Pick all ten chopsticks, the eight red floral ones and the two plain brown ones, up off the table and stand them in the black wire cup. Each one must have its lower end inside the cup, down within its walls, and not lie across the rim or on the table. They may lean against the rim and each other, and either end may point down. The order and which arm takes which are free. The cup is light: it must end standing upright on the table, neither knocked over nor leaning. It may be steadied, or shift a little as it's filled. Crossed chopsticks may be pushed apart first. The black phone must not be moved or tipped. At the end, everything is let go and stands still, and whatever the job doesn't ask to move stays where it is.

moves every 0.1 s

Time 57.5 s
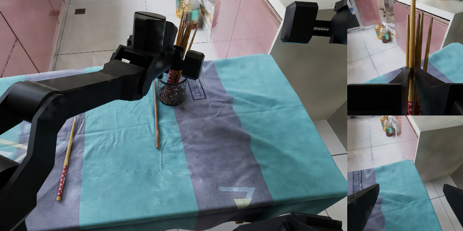C556 R571568345511565576599498488086 L502601371534542584593500462004

L500512498
L501507499
L500503499500500500516
L500502499500500500516
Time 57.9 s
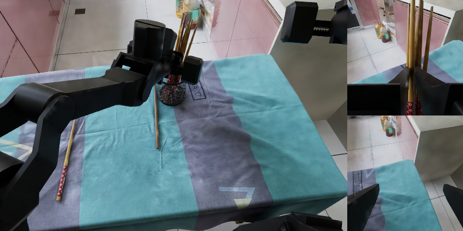C556 R571568345511565576599498488086 L502604370534542584593500462015

L501501499501500500514
hold
hold
hold
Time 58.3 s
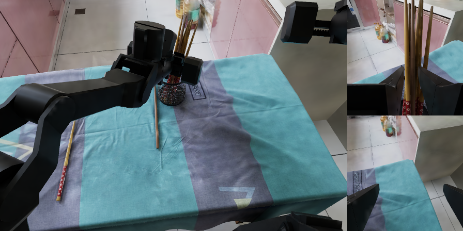C556 R571568345511565576599498488086 L502604370534541584593500462018

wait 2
L493497495498499501500
L486496488496499502500
L471497478490497505500
L461499470486495506500
